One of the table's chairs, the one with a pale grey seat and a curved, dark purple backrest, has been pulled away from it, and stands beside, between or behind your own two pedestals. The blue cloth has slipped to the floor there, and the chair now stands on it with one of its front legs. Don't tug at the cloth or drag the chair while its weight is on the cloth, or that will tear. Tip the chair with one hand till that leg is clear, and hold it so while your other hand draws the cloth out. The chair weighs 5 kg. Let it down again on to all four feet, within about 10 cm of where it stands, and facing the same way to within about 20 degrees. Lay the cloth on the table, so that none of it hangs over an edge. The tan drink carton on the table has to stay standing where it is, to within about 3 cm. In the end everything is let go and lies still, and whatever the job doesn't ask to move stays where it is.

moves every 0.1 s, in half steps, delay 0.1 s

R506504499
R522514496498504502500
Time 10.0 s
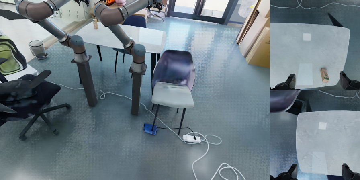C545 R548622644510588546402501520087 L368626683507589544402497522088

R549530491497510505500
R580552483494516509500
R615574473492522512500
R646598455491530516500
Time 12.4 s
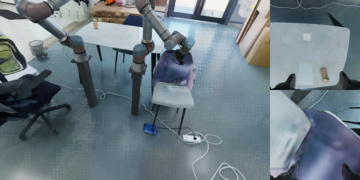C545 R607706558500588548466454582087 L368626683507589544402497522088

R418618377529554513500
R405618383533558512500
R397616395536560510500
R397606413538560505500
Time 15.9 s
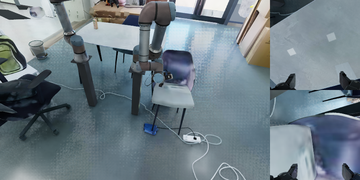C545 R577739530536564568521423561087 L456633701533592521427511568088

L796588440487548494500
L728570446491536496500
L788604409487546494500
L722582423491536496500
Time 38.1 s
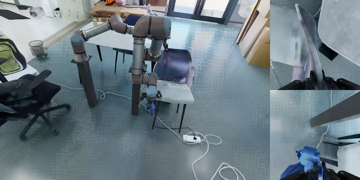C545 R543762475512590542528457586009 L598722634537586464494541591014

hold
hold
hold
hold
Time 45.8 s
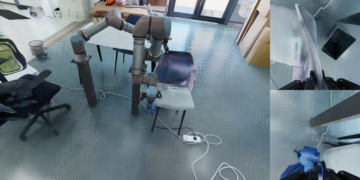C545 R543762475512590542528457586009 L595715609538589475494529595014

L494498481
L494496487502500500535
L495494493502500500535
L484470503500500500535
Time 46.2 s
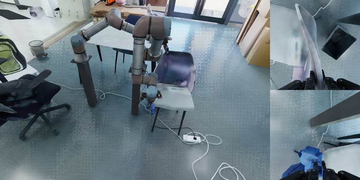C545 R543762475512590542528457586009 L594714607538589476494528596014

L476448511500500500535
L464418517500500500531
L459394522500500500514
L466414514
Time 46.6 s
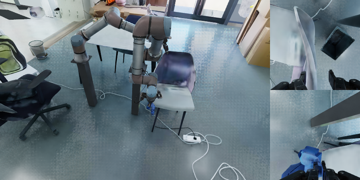C545 R543762475512590542528457586009 L591709609538590477493528596049

L475436509
L486460503
L492476499
L497486496
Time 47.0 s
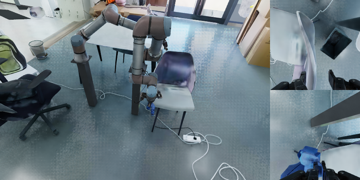C545 R543762475512590542528457586009 L588701611538590477493528596049

L499496496
L502502498
L504506497
L504506497
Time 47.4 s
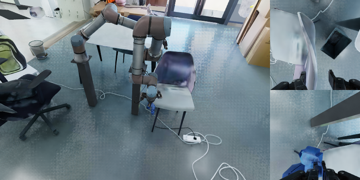C545 R543762475512590542528457586009 L588700610538590476493528596049

L504506499
L504506499
L502506500
L502504500
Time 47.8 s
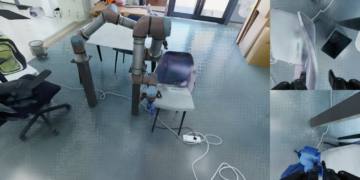C545 R543762475512590542528457586009 L588700610538589476494528596049

hold
hold
hold
L493488516
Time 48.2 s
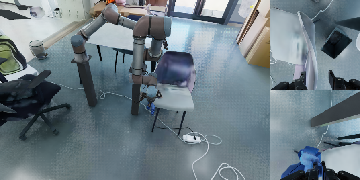C545 R543762475512590542528457586009 L588701610538589476494528596049

L472460560502492500500
L439416623506482499500
L392362699508470499500
L402378675508474501500
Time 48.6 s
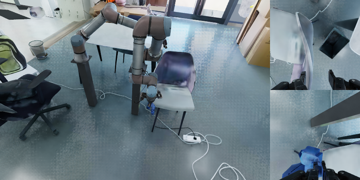C545 R543762475512590542528457586009 L585695619539590479490527596049

L355344722508464501500
L384382668506472501500
L327348712509464502500
L361382662508472501500
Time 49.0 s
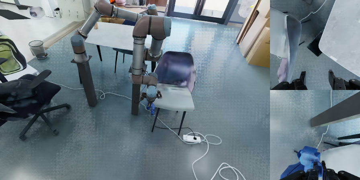C545 R543762475512590542528457586009 L570679643541590487477524594049

L296350706511462502500
L335384656508470501500
L265356691511458502500
L311390644509468502500
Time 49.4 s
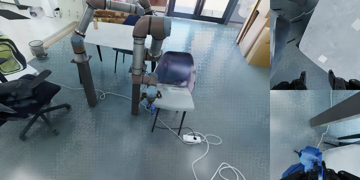C545 R543762475512590542528457586009 L549663665542591497464520591049

L244368667511458504500
L297400625507468503500
L236384636509460504500
L294414599507470503500
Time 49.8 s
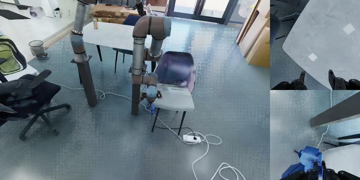C545 R543762475512590542528457586009 L522648684540591507450516585049

L243404604509462504500
L302430573507472503500
L265426571509466502500
L253430561509464502500
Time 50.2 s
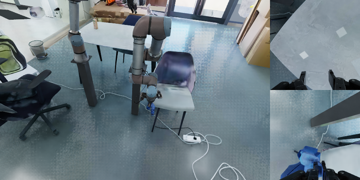C545 R543762475512590542528457586009 L495638695537592515438513578049

L299446545507472503500
L311452535507474503500
L354466523505480503500
L397478513502486502500
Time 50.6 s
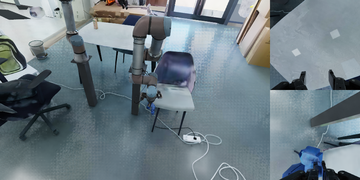C545 R543762475512590542528457586009 L471631701534591522429510570049

L434486508502490502500
L464494503
L480498500
L488498500
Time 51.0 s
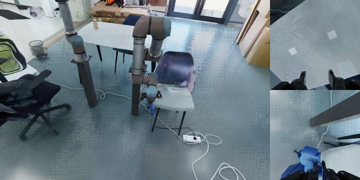C545 R543762475512590542528457586009 L464629702533591524426509567049

L492500499
L494500499
hold
hold
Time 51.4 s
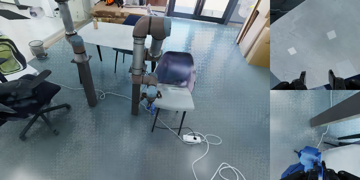C545 R543762476512590542528457586009 L463629702533591525426508567049

hold
hold
hold
R504498499500498500490
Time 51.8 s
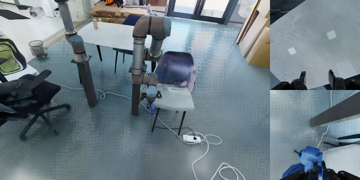C545 R543762476512590542528457586009 L462629702532591525426508567049

R516488501498492500490
R535472504498484498490
R560450505496474499490
R584428513494462499490
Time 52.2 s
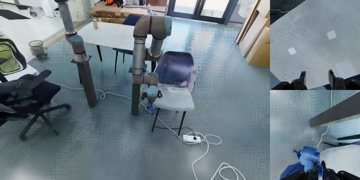C545 R546760476510590542524457587009 L462629702532591525426508567049

R611406527492450499490
R632384543490440500490
R652364566487430498490
R666346594487422498490
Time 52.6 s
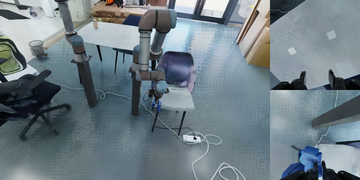C545 R557751479503591541508459591009 L462630702532591524426508567049

R671330625487416496490
R631366606489434498490
R626356634489430496490
R617346662489424494490
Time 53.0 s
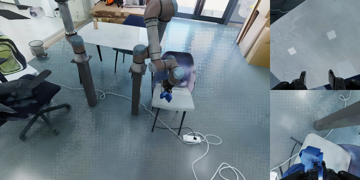C545 R578731493491593534475464590009 L463630702533591524426508567049

R590376634491440496490
R584360668491430494490
R569348697491424494490
R550378664493438493490
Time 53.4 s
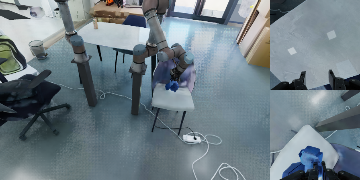C545 R590714512484595527450469581009 L463630702533591524426508567049

R533364693491430494490
R509356716490424492490
R499384675493438493490
R475374696492430491490
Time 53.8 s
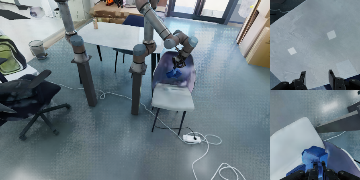C545 R594697536480596518427473563009 L463629702533591524426508567049

R448370705494426491490
R450396662495440493490
R425390670494436491490
R401392669494432491490
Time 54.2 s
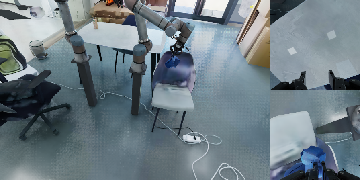C545 R589683558479597510412477541009 L463629702533591524426508567049

R376390669496428491490
R357392660496426489490
R349402639496430491490
R352416612498436490490
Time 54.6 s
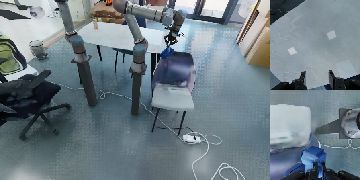C545 R574670578481598502403481514009 L463629702533591524426508567049

R365432586499446492490
R387446561499456492490
R418462541499468494490
R447476524499480496490
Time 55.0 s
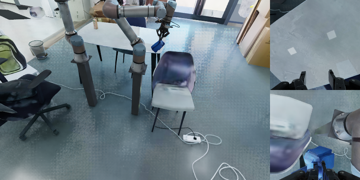C545 R559663588484599498402484493009 L463629702533591524426508567049

R470486514500488498490
R485492507
R492496503
R496496501
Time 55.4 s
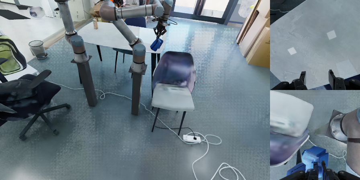C545 R555661590485599497402485488009 L463629702533591524426508567049

hold
hold
R503498504500498500490
R513494516500488502490
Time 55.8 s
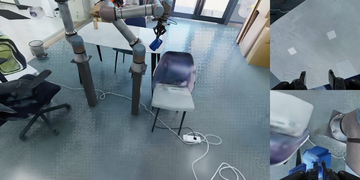C545 R555661590485599497402485487009 L463629702533591524426508567049

R527488536499476504490
R542484565498460509490
R555484600496444511490
R562490639495430515490
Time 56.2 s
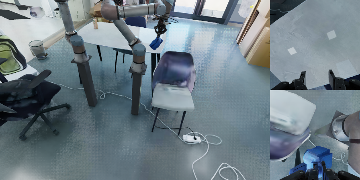C545 R558659595484599494404483476009 L463629702533591524426508567049

R561504680493418516490
R549524721489410518490
R524550756487404519490
R509548708490426514490
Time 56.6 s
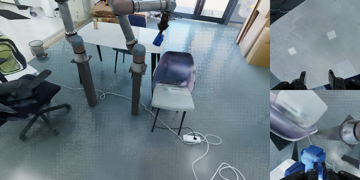C545 R566659617481597485420475446009 L463629702533591524426508567049

R482568725488424512490
R451588735488424512490
R455574685492440510490
R428592696490438510490
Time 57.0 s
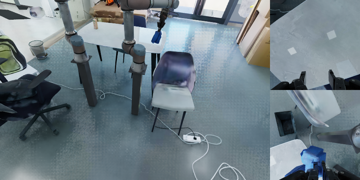C545 R563667644482595474442469425009 L463629702533591524426508567049

R407602694489438508490
R390610689489440508490
R389608669489444506490
R405588627491458506490
